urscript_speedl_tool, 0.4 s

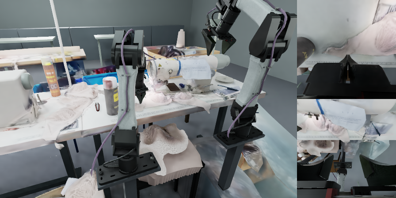R 337 167 844, -17 88 45, 94 0 35, 87. L -49 432 818, -8 93 36, 91 -8 41, 0. Camera 480, 0 46 89, 100 0 0

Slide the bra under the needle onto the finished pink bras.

speedl(in_tool([0.000, 0.000, 0.000, 0.00, 0.00, 0.00]), a=5) # right
rq_move(0) # right
speedl(in_tool([0.031, 0.021, 0.028, -0.13, -0.06, -0.01]), a=5) # left
rq_move(255) # left
